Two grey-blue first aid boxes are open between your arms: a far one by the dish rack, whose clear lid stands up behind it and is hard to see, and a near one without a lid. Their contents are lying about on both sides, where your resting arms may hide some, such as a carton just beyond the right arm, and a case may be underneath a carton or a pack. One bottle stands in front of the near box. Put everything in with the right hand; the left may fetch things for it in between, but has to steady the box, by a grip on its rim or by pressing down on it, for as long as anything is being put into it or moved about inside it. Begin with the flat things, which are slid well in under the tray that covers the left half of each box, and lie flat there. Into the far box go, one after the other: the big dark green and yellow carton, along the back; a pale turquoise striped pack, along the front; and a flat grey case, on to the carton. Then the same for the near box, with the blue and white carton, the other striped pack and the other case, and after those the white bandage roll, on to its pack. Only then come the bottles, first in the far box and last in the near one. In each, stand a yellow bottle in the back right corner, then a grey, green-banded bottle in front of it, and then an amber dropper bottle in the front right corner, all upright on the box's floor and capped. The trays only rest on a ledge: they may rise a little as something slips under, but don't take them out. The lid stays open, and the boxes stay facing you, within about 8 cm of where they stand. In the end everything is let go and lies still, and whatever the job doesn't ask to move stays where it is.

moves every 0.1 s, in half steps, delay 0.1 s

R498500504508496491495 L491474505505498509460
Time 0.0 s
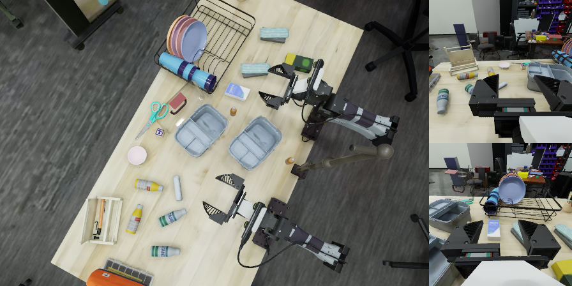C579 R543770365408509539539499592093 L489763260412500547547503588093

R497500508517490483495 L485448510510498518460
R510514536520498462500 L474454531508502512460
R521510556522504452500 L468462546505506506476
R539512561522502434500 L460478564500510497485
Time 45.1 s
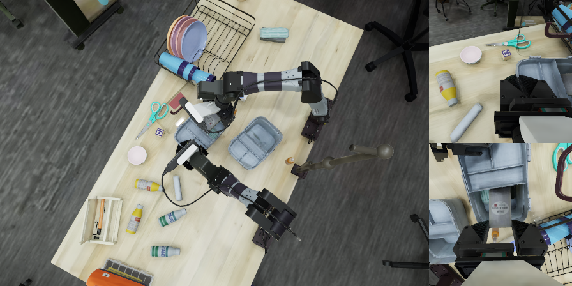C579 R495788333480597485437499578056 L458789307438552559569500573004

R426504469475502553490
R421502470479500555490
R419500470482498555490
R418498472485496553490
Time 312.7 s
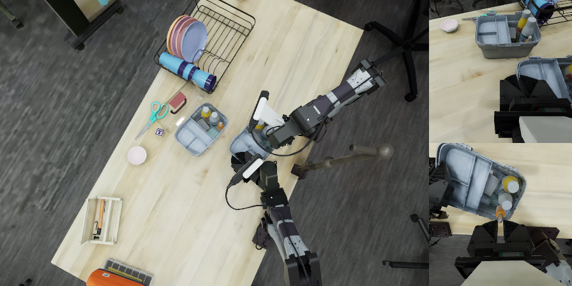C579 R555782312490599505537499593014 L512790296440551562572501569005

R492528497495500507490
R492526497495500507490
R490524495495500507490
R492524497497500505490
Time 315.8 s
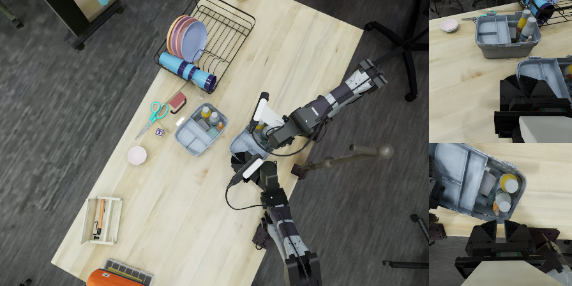C579 R557784313491599506537498593020 L512790296440551562573501569005

R487418543510486533500
R479412568517476554500
R488410594524476571500
R497418608528478576500
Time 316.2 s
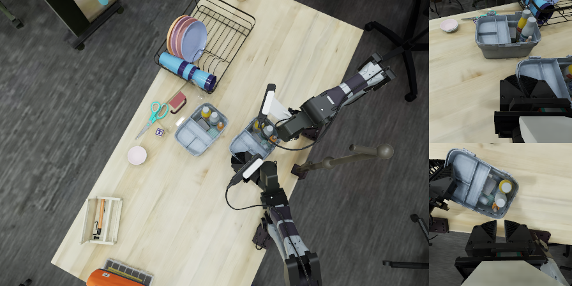C579 R557772318475597506529502596020 L512790296440551562573501569005

R505440598528484563500
R502450580524486553500
R496464554517494538500
R490476535509502526500
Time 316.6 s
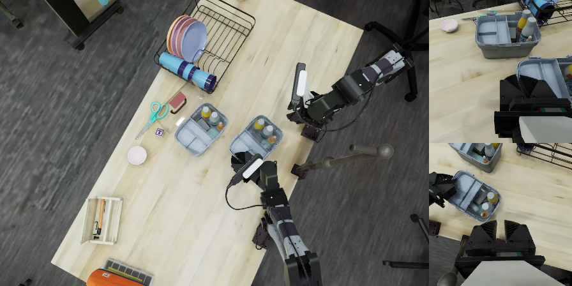C579 R562762332443582508518502598020 L512790296440551562573501569005

R484482519506504516500
R481486511503506513500
R481488506502504511500
R481490506502504511500
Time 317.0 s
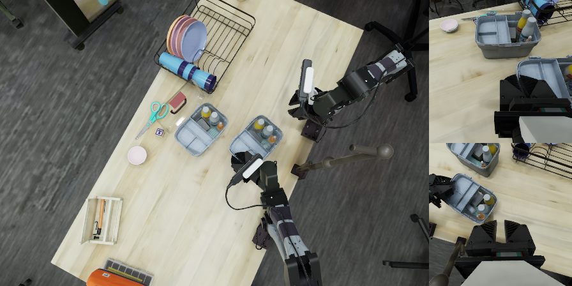C579 R562761334441580510517501598020 L512790296440551562573501569005

R483490504502506511500
R481488503501506510500
R483488502499506511500
R485490497498504510500
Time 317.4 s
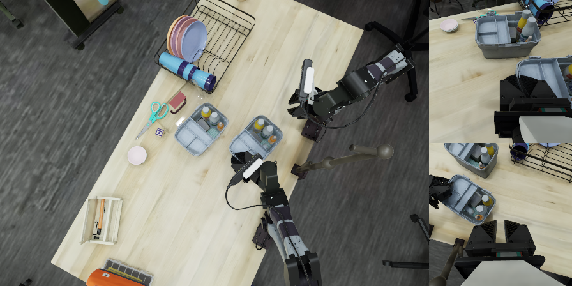C579 R562760335440579512518499598020 L512790296440551562573501569005

R489494499497502505500
R495496497
R497498497
R500500494
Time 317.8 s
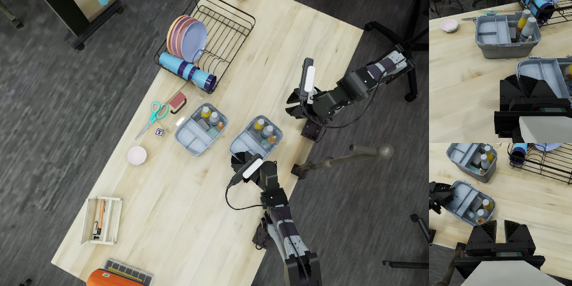C579 R560759336437577513521501598020 L512790296440551562573501569005

R502502496
R502502496
R503502497
R503502497
hold
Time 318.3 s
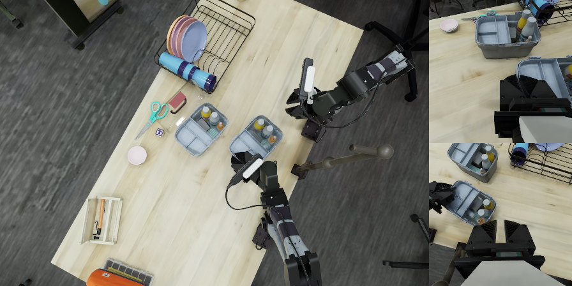C579 R560759335437577512520501598020 L512790296440551562573501569005

hold
hold
hold
hold
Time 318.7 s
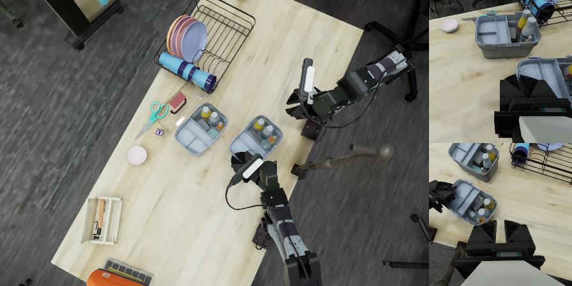C579 R560759335438577511519501598020 L512790296440551562573501569005

L500500500500500500526
L500500500500500500526
L498498501502498499518
L500496503505496496500
L500496503505496496500
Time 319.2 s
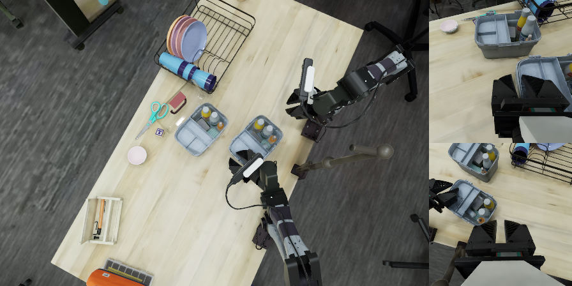C579 R560759335438577511519501598020 L512790296441552562573503568029

L498496501505496496500
L499496493497496497500
L501496486492498497500
L502472487490498498500
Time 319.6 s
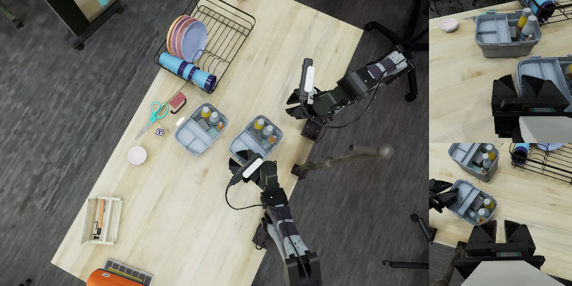C579 R560759335438577511519501598020 L512790295441553561573502569029

L499452490493498498500
L499432496
L497416500506500500500
L501420483499504496500
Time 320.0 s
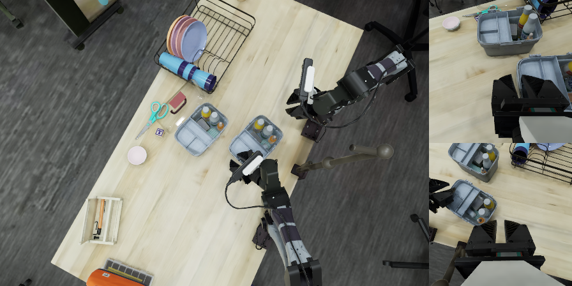C579 R560759335438577511519501598020 L513786294442558558573505568029

L505432466489508491500
L495424457492506491500
L486416456499502493500
L483422467506498498500
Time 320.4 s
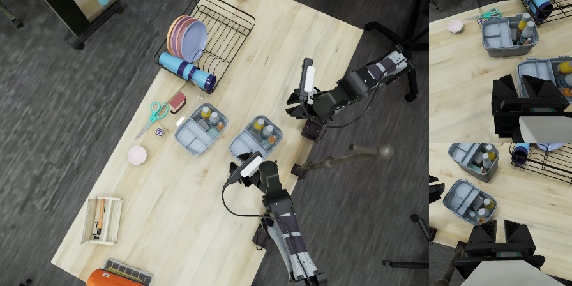C579 R560759335438577511519501598020 L512775289445562557574504567029

L483426483511496504500
L489450496510498505500
L491462502510498505500
L491464505511498507500
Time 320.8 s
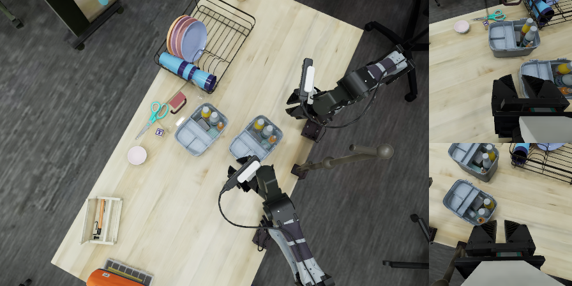C579 R560759335438577511519501598020 L511770285446563555573502568029

L490460506514498507500
L488458508514498507500
L489458509514498507500
L491460511512498508500
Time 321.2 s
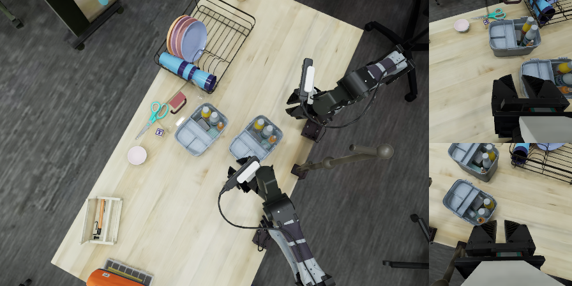C579 R560759335438577511519501598020 L511769285446563556573502568029

L492470509510500505500
L492482507507500505500
L495490504
L498494504
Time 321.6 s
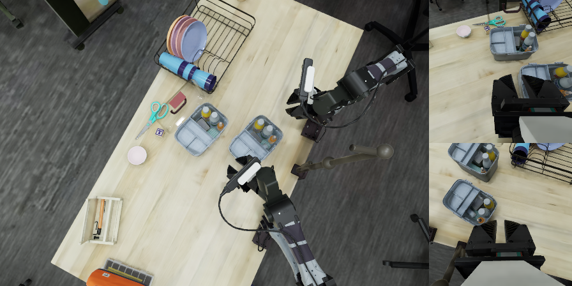C579 R560759335438577511519501598020 L510765286444560558573501569029

hold
hold
hold
hold
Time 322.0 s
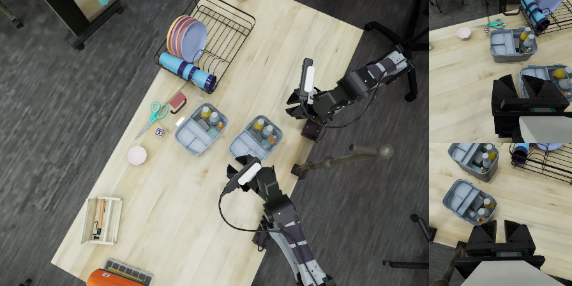C579 R560759335438577511519501598020 L510764286444559559573501569029

hold
hold
hold
hold
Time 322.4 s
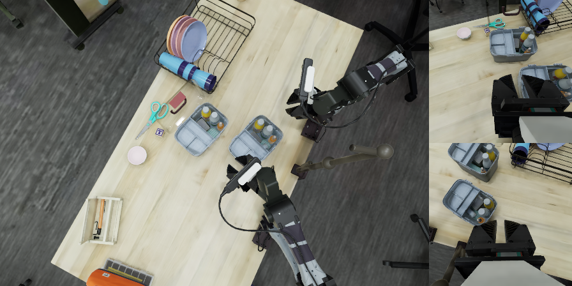C579 R560760335438577511519501598020 L510764286444559559573501569029

hold
hold
hold
hold
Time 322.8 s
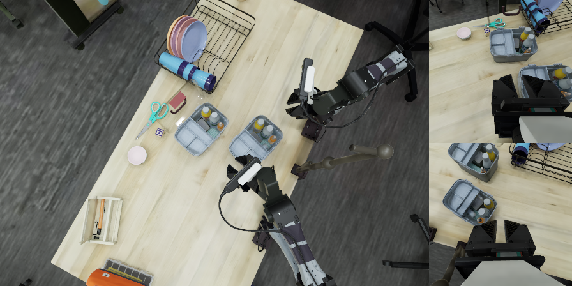C579 R560760335438577511519501598020 L510764286444559559573501569029

hold
hold
hold
hold
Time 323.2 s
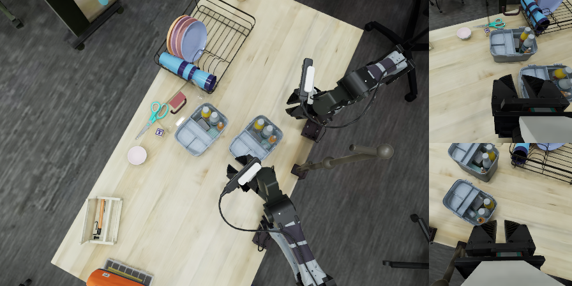C579 R560760335438577511519501598020 L510764286444559559573501569029

done
